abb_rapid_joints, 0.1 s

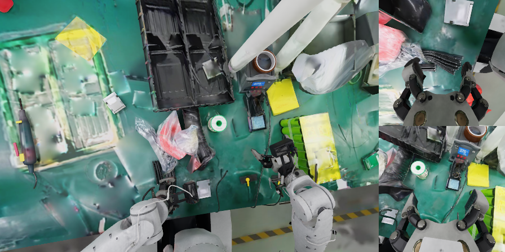R joints -97 -68 92 -131 -69 -9 65, 405 -223 183, 72 24 -66, 38 -92 8, 120. L joints 83 -41 -47 -129 58 -22 -64, 214 109 80, 9 -40 -91, -97 -24 1, 94. Camera 444 192 965, 2 -16 -99, 0 -99 16
T_ROB_R: MoveAbsJ [-96.8,-68.1,91.7,-131.2,-68.7,-9.0,65.0], vmax, fine, tool0;
T_ROB_R: g_MoveTo 120.2;
T_ROB_L: MoveAbsJ [82.5,-41.4,-46.7,-128.9,57.6,-21.7,-64.5], vmax, fine, tool0;
T_ROB_L: g_MoveTo 94.1;

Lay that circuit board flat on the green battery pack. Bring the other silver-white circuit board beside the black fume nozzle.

T_ROB_R: MoveAbsJ [-99.7,-65.8,91.4,-133.2,-67.0,-12.5,65.9], vmax, fine, tool0;
T_ROB_L: MoveAbsJ [84.5,-35.2,-51.4,-129.1,54.8,-22.1,-60.4], vmax, fine, tool0;
T_ROB_L: g_MoveTo 95.6;
